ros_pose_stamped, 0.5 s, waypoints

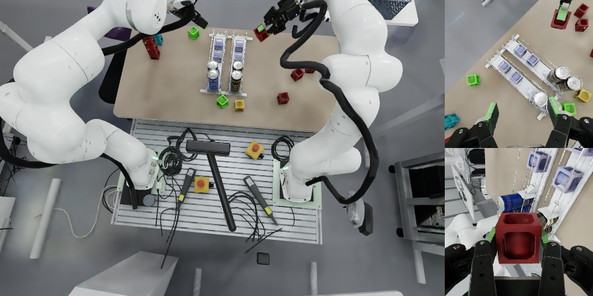R 562 -151 234, -36 74 -56, 17 -54 -83, 45. L 484 112 354, 40 -38 -83, -69 -73 0, 74. Camera -213 -27 1042, 26 1 -96, 8 -100 1
right_pose: {position: {x: 0.5621, y: -0.1513, z: 0.2344}, orientation: {x: -0.869, y: -0.161, z: 0.125, w: 0.452}}
right_gripper: {position: 0.0453}
left_pose: {position: {x: 0.4837, y: 0.1115, z: 0.3540}, orientation: {x: 0.890, y: -0.353, z: 0.267, w: 0.108}}
left_gripper: {position: 0.0745}

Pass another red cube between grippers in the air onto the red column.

right_pose: {position: {x: 0.5013, y: -0.0504, z: 0.2944}, orientation: {x: -0.732, y: -0.188, z: 0.169, w: 0.632}}
right_gripper: {position: 0.0052}
left_pose: {position: {x: 0.4719, y: 0.0068, z: 0.3596}, orientation: {x: 0.828, y: -0.474, z: 0.260, w: 0.148}}
left_gripper: {position: 0.0742}
